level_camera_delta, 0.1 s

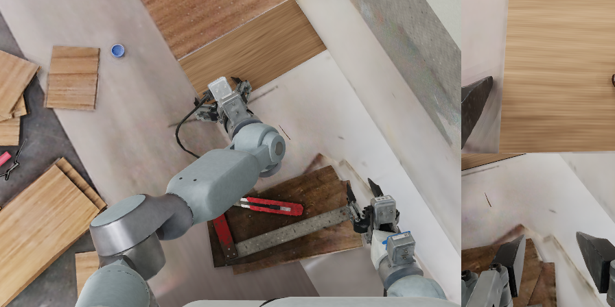R 271 1220 176, -16 59 79, 98 0 20, 46. L -40 1323 421, -32 70 63, 87 -5 50, 96. Camera 1330, 0 98 20, 100 0 0

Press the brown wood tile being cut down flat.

R500500500 L510501505500500500499
